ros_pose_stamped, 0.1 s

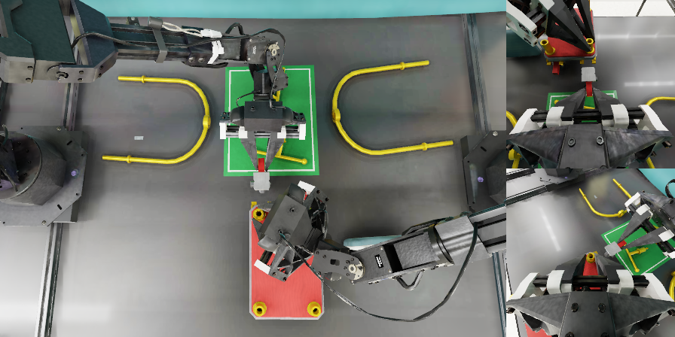R -75 16 85, 38 67 -64, 88 -47 3, 16. L 23 17 53, -77 1 -63, -1 100 3, 11. Camera -134 3 680, 23 5 -97, 2 -100 -4
right_pose: {position: {x: -0.0754, y: 0.0160, z: 0.0855}, orientation: {x: -0.773, y: -0.469, z: -0.373, w: 0.209}}
right_gripper: {position: 0.0158}
left_pose: {position: {x: 0.0226, y: 0.0168, z: 0.0527}, orientation: {x: 0.009, y: -0.904, z: -0.012, w: 0.428}}
left_gripper: {position: 0.0112}

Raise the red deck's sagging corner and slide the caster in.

right_gripper: {position: 0.0000}
left_pose: {position: {x: 0.0145, y: 0.0160, z: 0.0504}, orientation: {x: 0.005, y: -0.906, z: -0.012, w: 0.424}}
left_gripper: {position: 0.0000}
